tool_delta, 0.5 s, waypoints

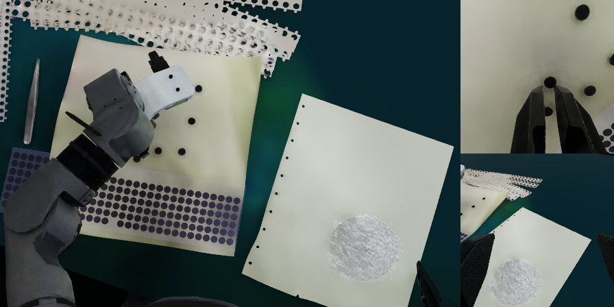R 262 786 41, -32 27 91, 95 6 32, 82. L -117 940 243, 12 99 7, 50 0 -87, 8. Camera 960, 0 98 21, 100 0 0

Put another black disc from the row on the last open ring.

R500500500500500500500 L498500501499499501512
